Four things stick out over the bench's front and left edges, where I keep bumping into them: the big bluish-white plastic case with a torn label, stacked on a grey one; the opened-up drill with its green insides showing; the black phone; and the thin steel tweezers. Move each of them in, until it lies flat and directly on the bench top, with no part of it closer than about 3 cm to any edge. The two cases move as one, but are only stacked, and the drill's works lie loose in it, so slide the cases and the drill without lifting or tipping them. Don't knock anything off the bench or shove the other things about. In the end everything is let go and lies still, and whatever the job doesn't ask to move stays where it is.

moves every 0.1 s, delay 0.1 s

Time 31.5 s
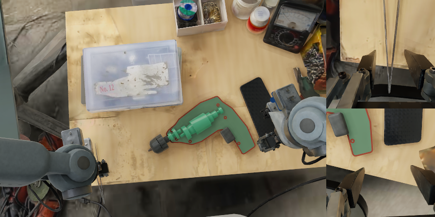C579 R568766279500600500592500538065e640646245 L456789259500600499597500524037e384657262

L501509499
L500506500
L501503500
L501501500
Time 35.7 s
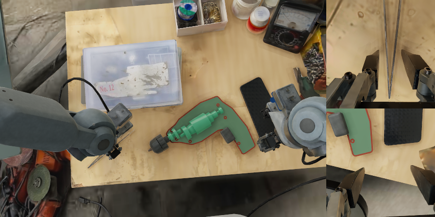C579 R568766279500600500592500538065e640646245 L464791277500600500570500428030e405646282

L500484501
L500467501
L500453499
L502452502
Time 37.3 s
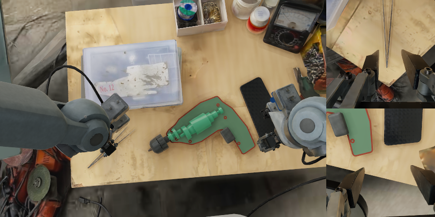C579 R568766279500600500592500538065e640646245 L464767277500600500569500428030e406622278

hold
hold
hold
hold
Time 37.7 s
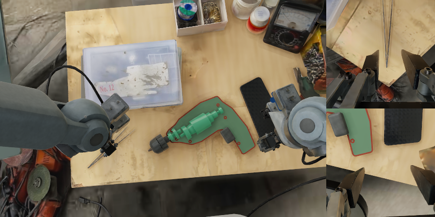C579 R568766279500600500592500538065e640646245 L464767277500600500569500428030e406622278

hold
hold
hold
hold
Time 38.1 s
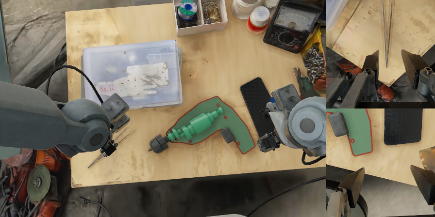C579 R568766279500600500592500538065e640646245 L464767277500600500569500428030e406622278

done
